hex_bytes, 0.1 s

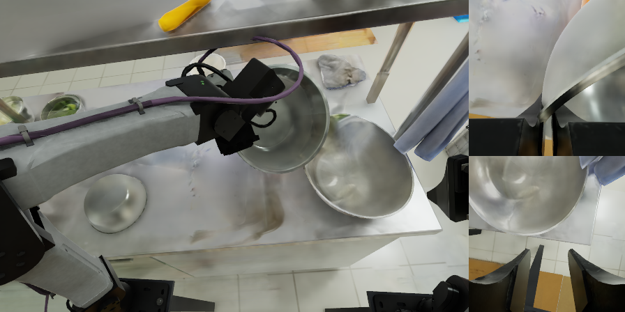R 318 452 179, -15 71 69, 98 0 21, 43. L -50 471 326, -9 79 61, 95 -11 28, 4. Camera 708, -10 85 52, 99 12 0

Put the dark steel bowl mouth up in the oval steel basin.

8008008008008008007EF7018D779781F6FB70EFFF
